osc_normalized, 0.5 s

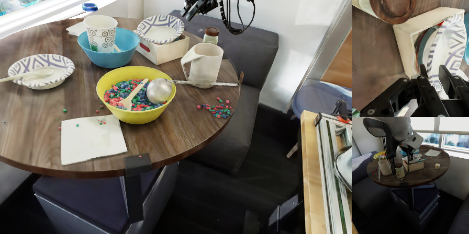R 592 -217 123, 46 31 -83, 55 63 54, 21. Camera 362 524 382, 21 -71 -67, -92 -37 10

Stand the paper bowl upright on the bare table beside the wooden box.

[0.002, -0.002, 0.000, 0.000, 0.000, 0.000, 0.49]
